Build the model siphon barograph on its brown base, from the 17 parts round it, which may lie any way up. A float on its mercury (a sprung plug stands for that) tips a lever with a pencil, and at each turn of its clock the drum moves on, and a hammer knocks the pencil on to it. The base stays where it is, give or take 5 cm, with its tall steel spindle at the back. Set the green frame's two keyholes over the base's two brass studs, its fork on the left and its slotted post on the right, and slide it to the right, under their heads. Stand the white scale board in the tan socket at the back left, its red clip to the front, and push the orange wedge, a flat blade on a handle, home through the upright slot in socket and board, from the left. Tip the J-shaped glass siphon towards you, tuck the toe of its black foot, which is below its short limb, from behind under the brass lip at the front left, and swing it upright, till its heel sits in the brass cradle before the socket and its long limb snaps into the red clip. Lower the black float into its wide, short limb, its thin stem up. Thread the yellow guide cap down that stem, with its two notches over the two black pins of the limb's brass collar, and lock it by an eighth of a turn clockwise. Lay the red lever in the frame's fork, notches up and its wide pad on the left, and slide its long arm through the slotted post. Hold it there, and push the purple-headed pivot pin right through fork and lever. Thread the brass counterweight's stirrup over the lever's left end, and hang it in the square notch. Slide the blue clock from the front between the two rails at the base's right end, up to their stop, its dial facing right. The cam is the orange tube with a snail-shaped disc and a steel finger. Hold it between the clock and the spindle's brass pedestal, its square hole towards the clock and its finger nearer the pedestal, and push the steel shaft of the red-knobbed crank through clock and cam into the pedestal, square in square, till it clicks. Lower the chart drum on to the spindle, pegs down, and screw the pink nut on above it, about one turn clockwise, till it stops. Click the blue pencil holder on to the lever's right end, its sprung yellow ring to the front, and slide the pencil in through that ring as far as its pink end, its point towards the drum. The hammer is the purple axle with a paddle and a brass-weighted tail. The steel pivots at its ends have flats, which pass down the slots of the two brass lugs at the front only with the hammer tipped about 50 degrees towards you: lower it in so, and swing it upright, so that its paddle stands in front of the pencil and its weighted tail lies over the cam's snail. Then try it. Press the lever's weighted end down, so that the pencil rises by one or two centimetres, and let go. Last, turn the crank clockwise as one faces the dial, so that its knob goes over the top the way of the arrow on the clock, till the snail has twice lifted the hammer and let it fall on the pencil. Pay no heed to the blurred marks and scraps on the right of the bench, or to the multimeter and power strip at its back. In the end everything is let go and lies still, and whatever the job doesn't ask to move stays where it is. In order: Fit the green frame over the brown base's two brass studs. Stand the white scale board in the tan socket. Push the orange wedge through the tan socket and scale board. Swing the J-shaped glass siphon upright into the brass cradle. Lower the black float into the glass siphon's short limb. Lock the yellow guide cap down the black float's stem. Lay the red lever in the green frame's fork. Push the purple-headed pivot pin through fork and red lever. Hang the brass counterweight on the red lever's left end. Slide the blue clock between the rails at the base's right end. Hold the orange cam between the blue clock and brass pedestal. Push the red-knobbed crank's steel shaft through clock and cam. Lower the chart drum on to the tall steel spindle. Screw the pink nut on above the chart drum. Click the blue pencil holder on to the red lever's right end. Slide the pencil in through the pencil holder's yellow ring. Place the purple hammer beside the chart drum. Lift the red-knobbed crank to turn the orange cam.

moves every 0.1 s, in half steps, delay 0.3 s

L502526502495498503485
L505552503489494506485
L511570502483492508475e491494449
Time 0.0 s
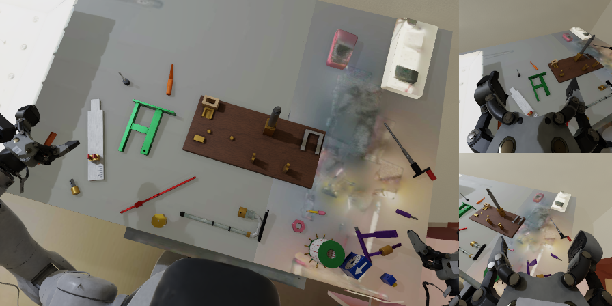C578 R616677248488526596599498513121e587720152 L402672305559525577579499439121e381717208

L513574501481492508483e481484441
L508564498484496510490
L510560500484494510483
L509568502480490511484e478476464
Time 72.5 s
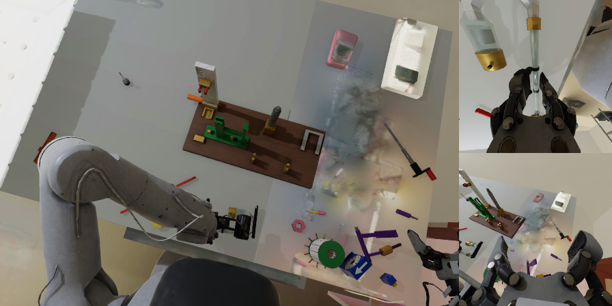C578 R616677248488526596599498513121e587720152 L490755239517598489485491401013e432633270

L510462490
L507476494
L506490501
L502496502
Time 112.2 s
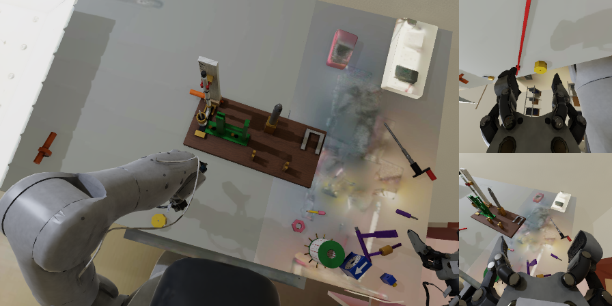C578 R616677248488526596599498513121e587720152 L454735261472594481570507429065e441607248

L490516484493504504500e500518518
L493516485494502501500
L494512489494500501500
L494510491
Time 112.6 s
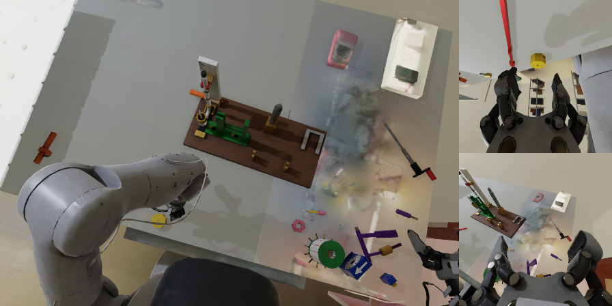C578 R616677248488526596599498513121e587720152 L451738255464589472566503425065e444611252

L492510493497502503500
L493510495
L495510495
L495508495498500502500
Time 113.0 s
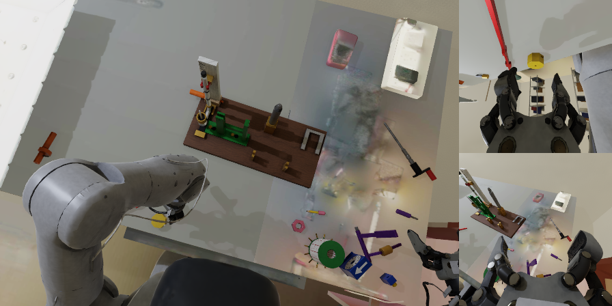C578 R616677248488526596599498513121e587720152 L450740252464588469565501424065e444613254

L495506495
L496504499
hold
hold
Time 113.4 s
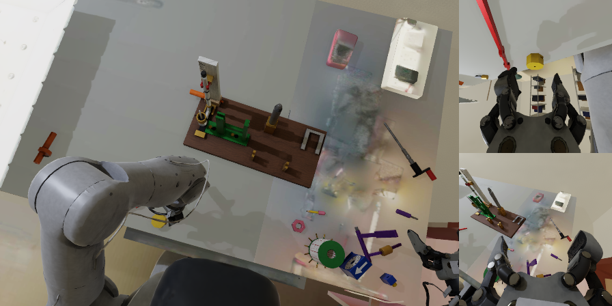C578 R616677248488526596599498513121e587720152 L450741251462587469565500424066e445614255

hold
L486520493498498500500
L479536486
L476538483496498501500
L483524487
L488520490
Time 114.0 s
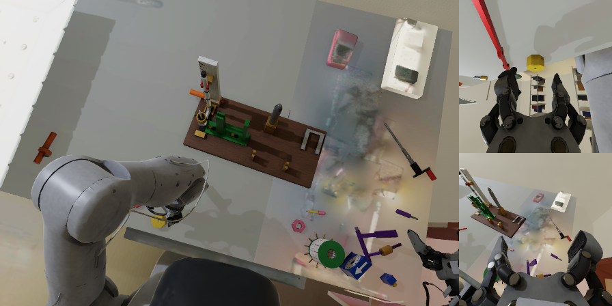C578 R616677248488526596599498513121e587720152 L448744250462587468565500424066e446616256

L490520492
L490518490
L490516492
L492512493
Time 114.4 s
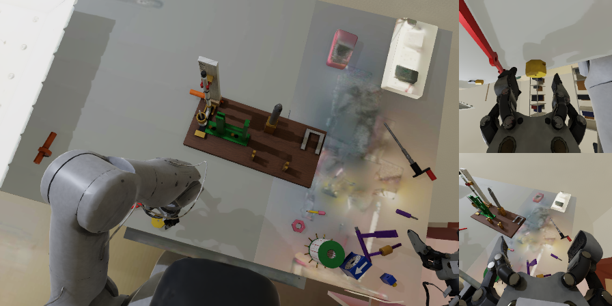C578 R616677248488526596599498513121e587720152 L445749248463587467566499424066e446620259

L493510495
L495510495e492510510
L493510495e492510510
L498510492
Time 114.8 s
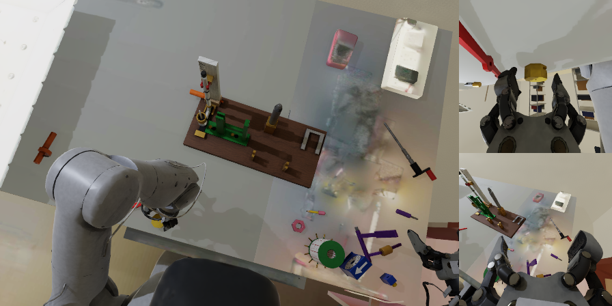C578 R616677248488526596599498513121e587720152 L444752247463586466566499425066e446622261

L499506496
L500502498500498500460
L500502498500498500460
L500502498500500500460
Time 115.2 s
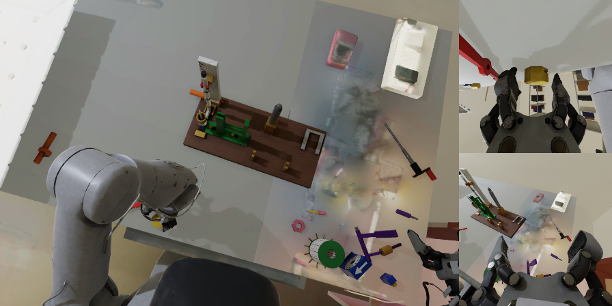C578 R616677248488526596599498513121e587720152 L443754246462586467566499425066e446623262

L500502498500500500460
L500502498500500500460
L500502498500500500460
hold
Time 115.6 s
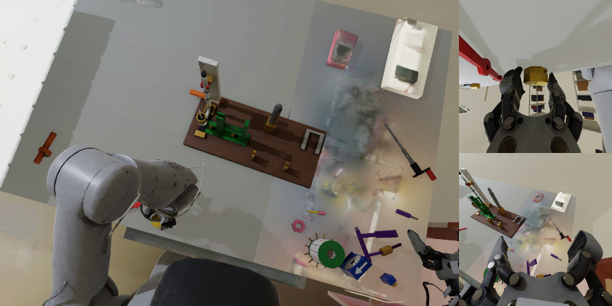C578 R616677248488526596599498513121e587720152 L443754246462586466566500425048e446623262

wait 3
L500474500
L500448500500502500490
L511444520500518498490
L521454538500532498490
L525464550502536500490
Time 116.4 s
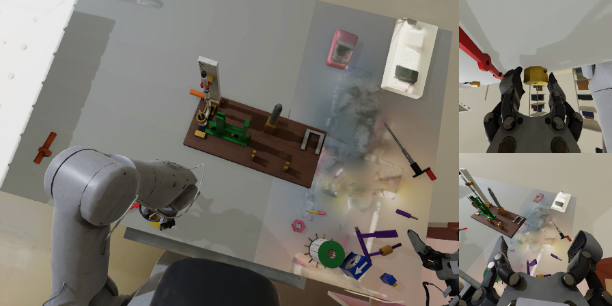C578 R616677248488526596599498513121e587720152 L442751246461586466565500424048e445621261

L525468550504536499490e505484485
L522470546502538500490e501488487
L523472542500536498490
L522474542500536498490
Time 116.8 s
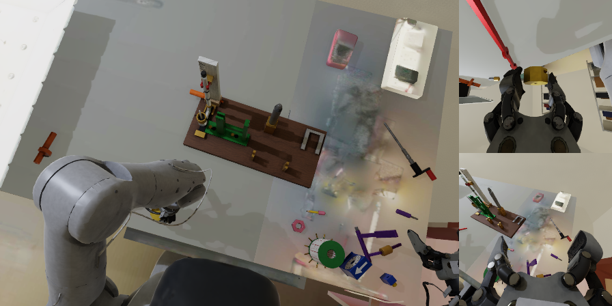C578 R616677248488526596599498513121e587720152 L445742253455586475548500412048e446615255

L522476542502538498490
L522476542502538500490
L521476540500536500490
L521478540500536500490e491494496
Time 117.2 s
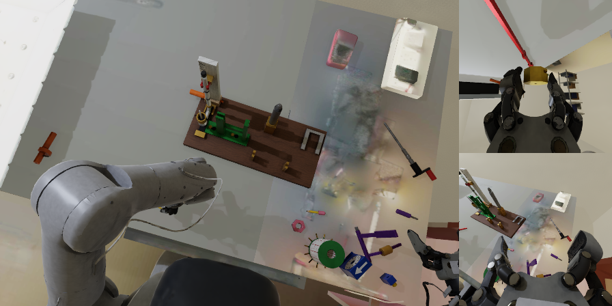C578 R616677248488526596599498513121e587720152 L449737262451586488522499403048e447613253

L521478538502536500490e487494499
L522478536500536498490
L520478537500536498490
L520478537502536498490
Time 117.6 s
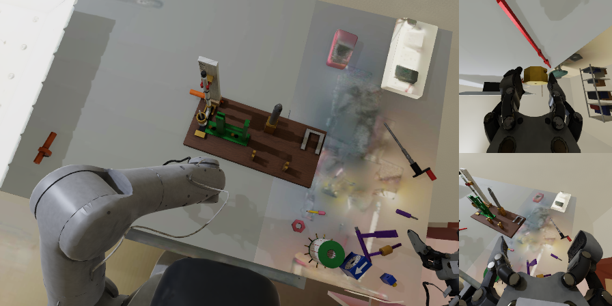C578 R616677248488526596599498513121e587720152 L452732271449586502495499400048e447611250

L520480537500536498490
L518480535500536498490
L518480535500536498490
L519480533500536500490e467498507
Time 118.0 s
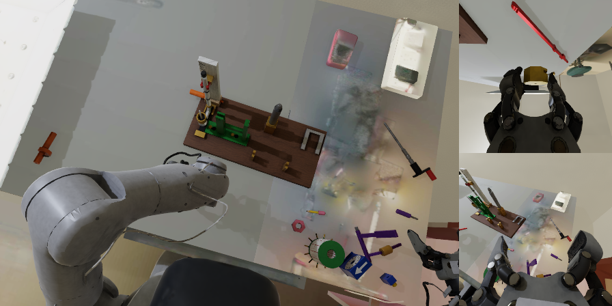C578 R616677248488526596599498513121e587720152 L456728279451586516468499405048e445609249

L519480533500536498490e462500512
L519482531498536498490
L517482531500536498490
L519482533500536498490
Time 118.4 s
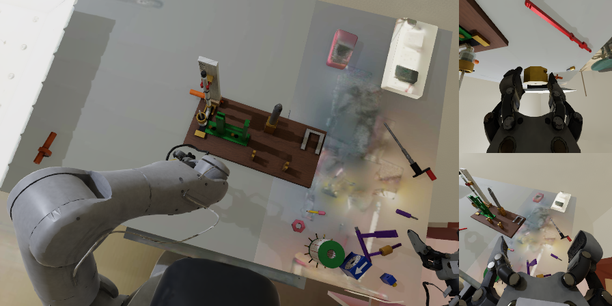C578 R616677248488526596599498513121e587720152 L459723287457586528444499417048e441608249

L519482531498536498490
L519482533500536498490
L519482533500536498490
L519482531498536498490
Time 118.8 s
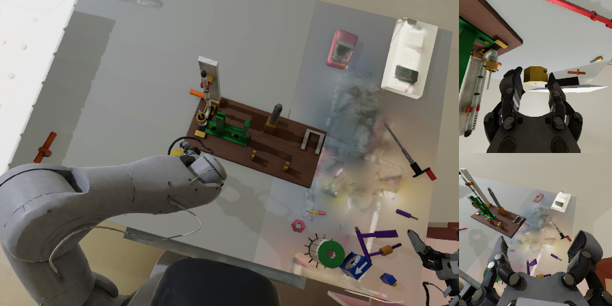C578 R616677248488526596599498513121e587720152 L462719294467586539423499436048e433608251

L519482533498534498490
L520482535500534498490
L520480537500536498490
L520482537498536498490e460512505
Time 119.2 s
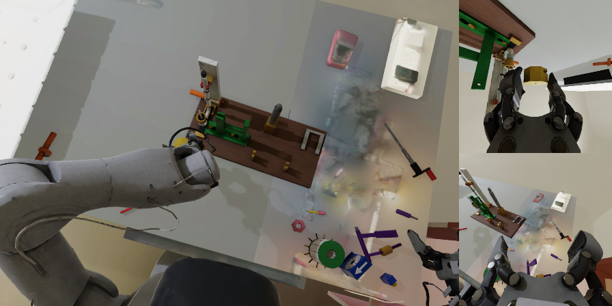C578 R616677248488526596599498513121e587720152 L466715302478586546409498459048e423610254

L523482538497534497490e474502495
L516476544502534500490
L516476546502534498490
L517478548500534498490
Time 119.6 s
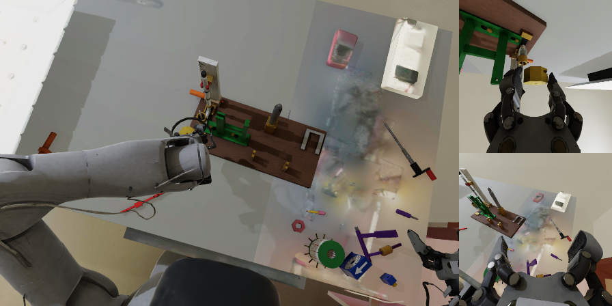C578 R616677248488526596599498513121e587720152 L471712309492587549401498486048e413614256

L515476552500532500490e522470479
L513478548500528502490e529474481
L506480546503524503490
L508488537502518502490
